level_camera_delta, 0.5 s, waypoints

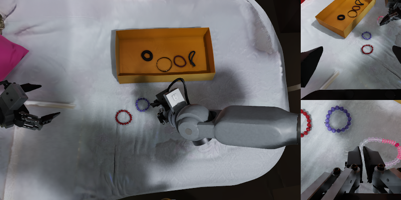R 42 1043 340, -25 88 41, 86 0 52, 8. L -273 787 284, 62 61 48, 61 1 -79, 98. Camera 1104, 0 94 34, 100 0 0

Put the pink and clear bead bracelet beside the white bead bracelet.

R549524479499500500492 L500500500
